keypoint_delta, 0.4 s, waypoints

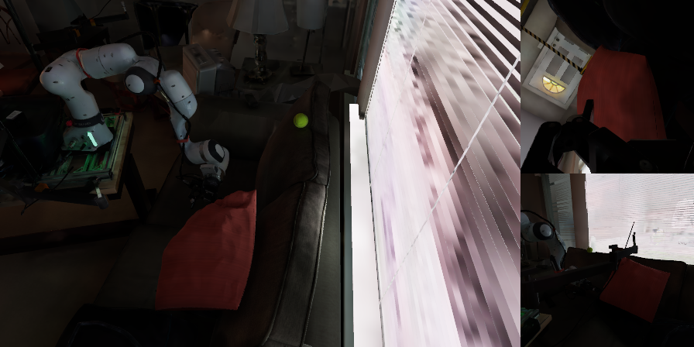R -240 993 827, -16 14 -98, 84 54 -6, 89. Camera 1218, 0 68 73, 100 0 0

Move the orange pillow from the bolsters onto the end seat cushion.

R496506472500500499500500500
